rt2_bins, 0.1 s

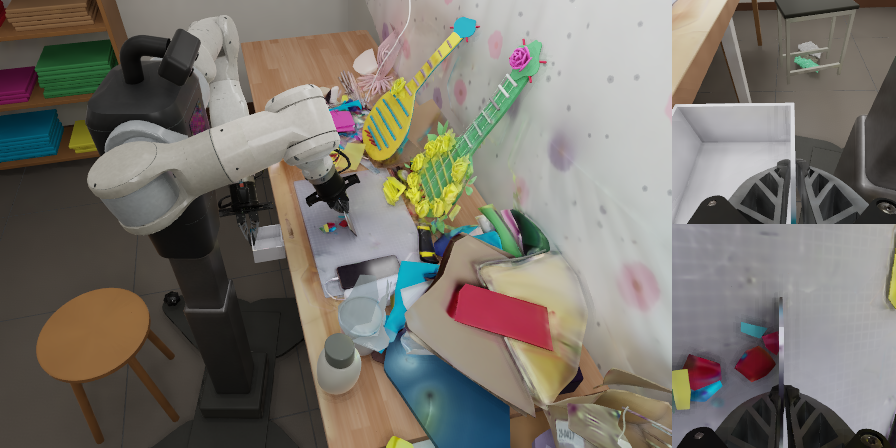R 362 117 53, 38 6 -92, 91 15 39, 2. L 104 98 -21, 12 -78 -61, -99 -17 1, 3. Camera 288 -803 945, 4 70 -71, 100 -6 0

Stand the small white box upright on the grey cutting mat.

0 118 127 128 128 128 128 255 128 128 128 128 128 128 255
